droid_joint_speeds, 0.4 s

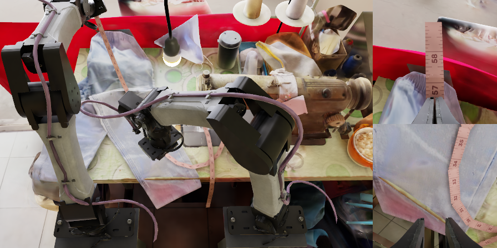R joints 55 110 70 -51 -1 13, 192 54 96, -1 0 -100, 67 -74 -1, 17. L joints 4 123 106 -20 -1 -16, 607 268 272, 80 7 -59, 24 -95 21, 1. Camera -116 -2 835, 48 -2 -88, -2 -100 1

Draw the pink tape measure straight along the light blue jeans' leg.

[-0.10, 0.10, -0.18, 0.27, 0.00, -0.26, 0.80, 0.00, -0.01, -0.01, 0.01, 0.01, 0.01, 1.00]
